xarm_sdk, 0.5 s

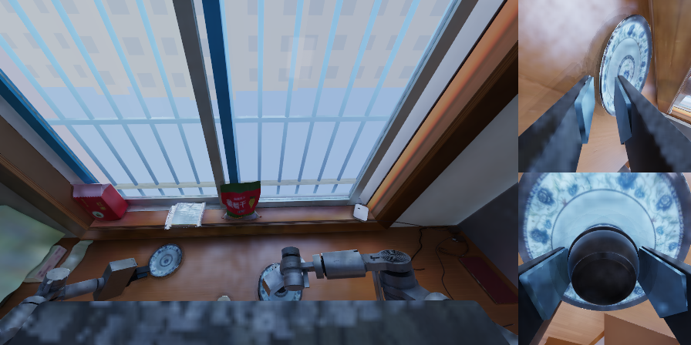R 286 -89 87, 0 1 -100, 54 -84 -1, 58. L 347 498 34, 49 -51 -71, 49 -51 70, 18. Base. Camera 71 2 880, 74 -1 -68, 0 -100 1
right.set_servo_cartesian([286.0, -88.8, 87.2, -179.4, -0.4, 32.5])
right.set_gripper_position(605)
left.set_servo_cartesian([347.3, 498.2, 34.1, 135.3, 0.0, 43.8])
left.set_gripper_position(187)
base.move(0.0, 0.0, 0.0)

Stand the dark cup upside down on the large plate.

right.set_servo_cartesian([286.0, -89.6, 64.7, -179.6, -0.4, 32.5])
right.set_gripper_position(535)
left.set_servo_cartesian([356.4, 488.7, 21.7, 135.3, 0.0, 43.7])
left.set_gripper_position(172)
